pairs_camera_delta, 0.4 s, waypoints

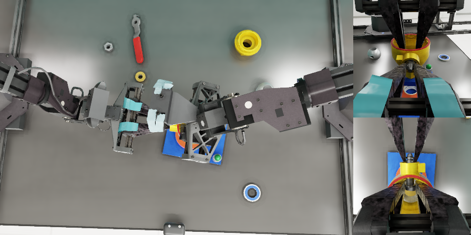R 22 19 677, -34 13 93, 16 -97 19, 15. L -26 13 683, 99 16 0, -15 97 -18, 11. Camera 811, 1 -18 -98

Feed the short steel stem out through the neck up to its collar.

R: position x=+1 y=+0 z=+0 rotation rx=+0.1 ry=+0.1 rz=+0.1 grip=+15 | L: position x=+0 y=+0 z=+0 rotation rx=+0.0 ry=+0.0 rz=-0.5 grip=-11
